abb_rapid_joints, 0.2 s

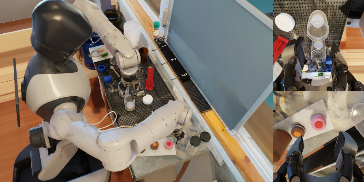R joints 56 -40 -58 -90 20 -24 70, 441 -359 98, 4 4 -100, 73 -69 0, 66. L joints -52 -91 27 -89 -40 -19 -68, 325 -59 159, 0 0 -100, -100 0 0, 50. Camera 106 -749 1082, 22 58 -78, 93 -36 0
T_ROB_R: MoveAbsJ [55.8,-40.1,-58.0,-89.5,20.3,-23.5,69.7], vmax, fine, tool0;
T_ROB_R: g_MoveTo 65.7;
T_ROB_L: MoveAbsJ [-52.3,-90.5,26.9,-89.3,-39.6,-18.9,-67.7], vmax, fine, tool0;
T_ROB_L: g_MoveTo 49.5;

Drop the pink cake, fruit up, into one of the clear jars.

T_ROB_R: MoveAbsJ [55.8,-42.1,-61.0,-89.4,20.6,-23.8,67.4], vmax, fine, tool0;
T_ROB_R: g_MoveTo 66.4;
T_ROB_L: MoveAbsJ [-53.3,-91.0,27.8,-89.2,-40.1,-19.4,-67.1], vmax, fine, tool0;
T_ROB_L: g_MoveTo 49.4;
